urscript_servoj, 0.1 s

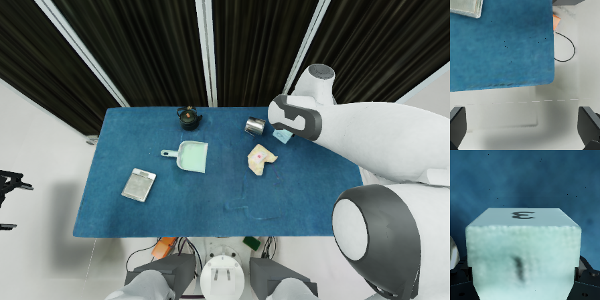R joints 1 26 0 -113 0 139 -6, 619 -239 104, 1 0 -100, -62 -79 -1, 60. L joints 14 -40 30 -148 20 110 77, 237 520 314, 0 0 -100, -100 3 0, 85. Camera 195 1 845, 39 1 -92, 5 -100 1
servoj([0.0191, 0.4528, -0.0032, -1.9637, 0.0035, 2.4277, -0.1044]) # right
rq_move(76) # right
servoj([0.2495, -0.7027, 0.5278, -2.5800, 0.3522, 1.9248, 1.3488]) # left
rq_move(0) # left

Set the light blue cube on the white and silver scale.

servoj([0.0671, 0.3270, 0.0292, -2.0346, -0.0123, 2.3580, -0.0576]) # right
rq_move(196) # right
